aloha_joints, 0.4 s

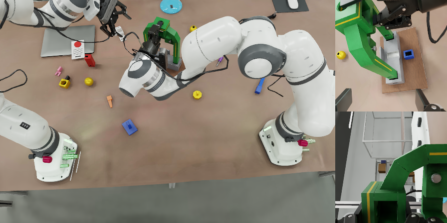R joints 60 45 20 -89 -94 74 -139, 445 8 277, 90 -43 0, 0 -1 -100, 55. L joints -27 1 -2 -128 -50 137 132, 473 164 265, -1 -60 -80, -81 48 -34, 88. Camera -315 14 1057, 41 -2 -91, -6 -100 -1
[-0.480, 0.014, -0.031, -2.241, -0.867, 2.394, 2.309, 1.00, 1.043, 0.779, 0.342, -1.552, -1.641, 1.286, -2.434, 0.63]

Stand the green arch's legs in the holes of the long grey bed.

[-0.480, 0.014, -0.031, -2.241, -0.867, 2.394, 2.309, 1.00, 1.046, 0.800, 0.339, -1.545, -1.642, 1.288, -2.418, 0.17]
